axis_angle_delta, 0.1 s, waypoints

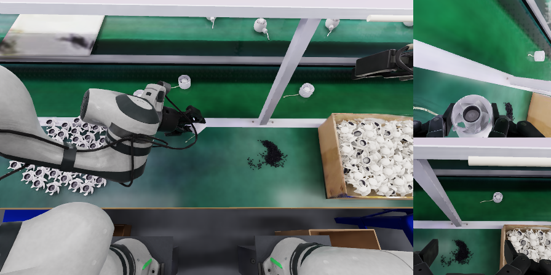R 353 -305 415, 52 -1 -86, -2 -100 -1, 89. L 418 44 94, 25 -67 -70, 20 -67 71, 52. Camera 76 27 720, 43 -2 -90, -1 -100 2

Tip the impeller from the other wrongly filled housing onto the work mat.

right gripper: 8.9
left position: -0.4 -0.3 0.3; rotation: -0.23 0.68 0.70 31.8; gripper: 1.2
